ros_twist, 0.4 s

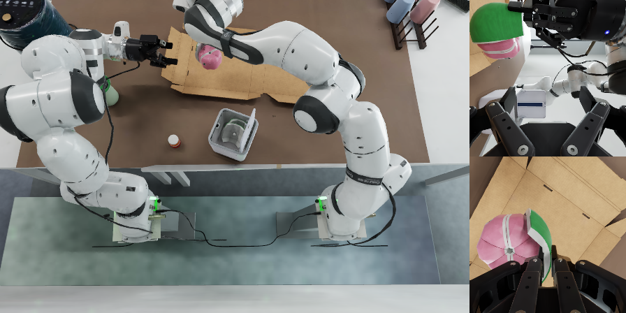R 562 121 187, 8 6 -99, 89 45 10, 11. L 467 216 237, -14 -99 0, 0 0 100, 88. Camera -156 16 1131, 27 0 -96, -1 -100 0

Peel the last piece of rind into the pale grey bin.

right_twist: {linear: {x: -0.033, y: -0.076, z: 0.038}, angular: {x: -0.01, y: 0.07, z: -0.71}}
right_gripper: {position: 0.000}
left_twist: {linear: {x: 0.000, y: 0.000, z: 0.000}, angular: {x: 0.00, y: 0.00, z: 0.00}}
left_gripper: {position: 0.088}
